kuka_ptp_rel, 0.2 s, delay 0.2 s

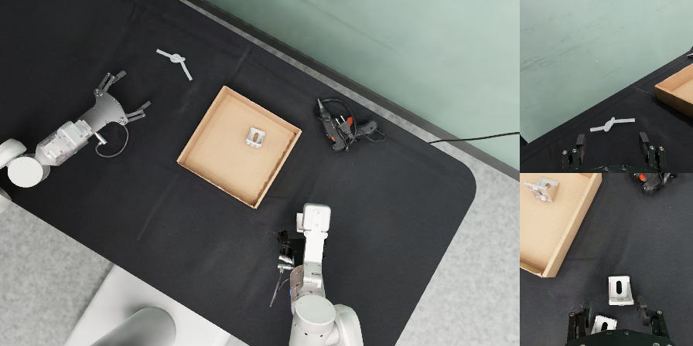R joints 60 56 -72 -97 89 51 -20, 501 -224 72, 45 22 -87, 43 -90 -1, 58. L joints -11 36 26 -81 -14 -7 1, 577 232 82, 94 -30 -13, -33 -88 -35, 70. Camera 512 -116 889, 6 4 -100, 51 -86 0

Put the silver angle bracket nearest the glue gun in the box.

R: PTP_REL {A1 0.11, A2 0.56, A3 -0.30, A4 -0.37, A5 -0.73, A6 -0.12, A7 0.75}
R: GRIP(59.1)
